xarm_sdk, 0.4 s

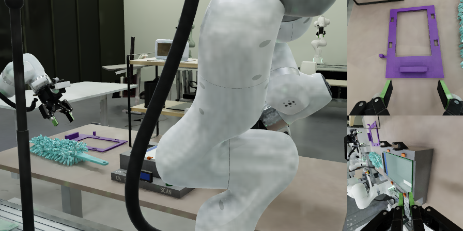R 349 -243 132, -2 83 -56, 1 -56 -83, 13. L 522 517 67, 0 -63 -78, -100 -1 1, 87. Camera -639 -652 458, 85 47 -22, 49 -87 0
right.set_servo_cartesian([349.4, -243.0, 132.2, -124.3, 0.0, 1.2])
right.set_gripper_position(125)
left.set_servo_cartesian([522.0, 516.7, 66.6, 179.3, -38.8, -89.0])
left.set_gripper_position(849)

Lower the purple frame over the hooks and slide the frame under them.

right.set_servo_cartesian([349.2, -243.3, 132.5, -124.4, 0.1, 1.2])
right.set_gripper_position(131)
left.set_servo_cartesian([523.2, 501.6, 43.8, 179.3, -38.8, -89.0])
left.set_gripper_position(850)
